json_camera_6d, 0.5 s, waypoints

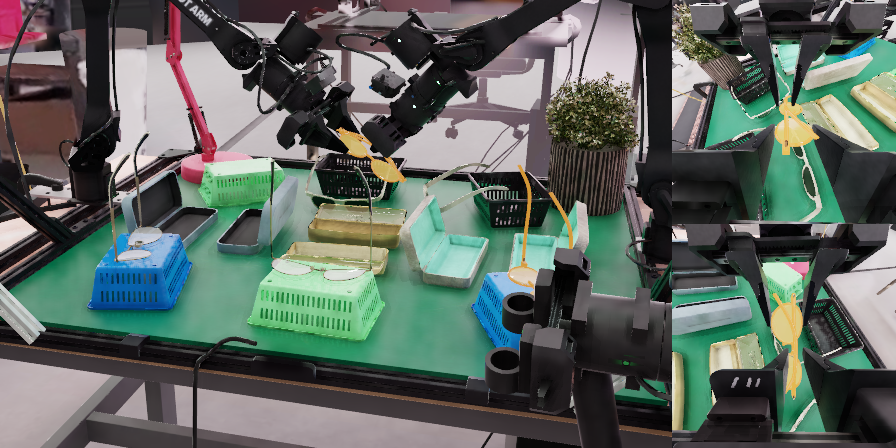R 72 -129 1350, -52 49 70, 53 -47 71, 17. L 21 -136 1369, 75 65 -12, -52 46 -72, 42. Camera 485, 0 -94 -35
{"right": {"position": [0.072, -0.129, 1.350], "rotation": [-0.673, -0.740, 0.013, 0.526, -0.466, 0.712], "gripper": 0.017}, "left": {"position": [0.021, -0.136, 1.369], "rotation": [0.408, -0.602, -0.686, -0.521, 0.464, -0.717], "gripper": 0.042}}

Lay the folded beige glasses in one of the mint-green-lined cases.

{"right": {"position": [0.070, -0.128, 1.352], "rotation": [-0.674, -0.739, 0.011, 0.524, -0.467, 0.712], "gripper": 0.000}, "left": {"position": [0.021, -0.136, 1.369], "rotation": [0.404, -0.604, -0.687, -0.520, 0.466, -0.716], "gripper": 0.000}}
